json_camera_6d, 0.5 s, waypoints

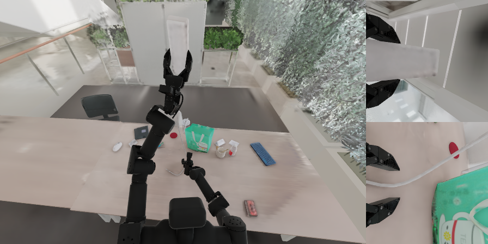R 45 386 1385, -2 -2 100, 99 15 3, 61. L -14 -305 586, 16 -97 -18, 96 19 -19, 76. Camera 1299, -1 -70 -71
{"right": {"position": [0.045, 0.386, 1.385], "rotation": [0.153, -0.988, -0.013, 0.988, 0.152, 0.027], "gripper": 0.061}, "left": {"position": [-0.014, -0.305, 0.586], "rotation": [-0.221, 0.144, -0.965, 0.963, 0.190, -0.192], "gripper": 0.076}}

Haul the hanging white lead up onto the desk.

{"right": {"position": [0.044, 0.384, 1.386], "rotation": [0.148, -0.989, -0.009, 0.988, 0.148, 0.032], "gripper": 0.000}, "left": {"position": [-0.014, -0.305, 0.586], "rotation": [-0.222, 0.144, -0.964, 0.962, 0.192, -0.193], "gripper": 0.055}}
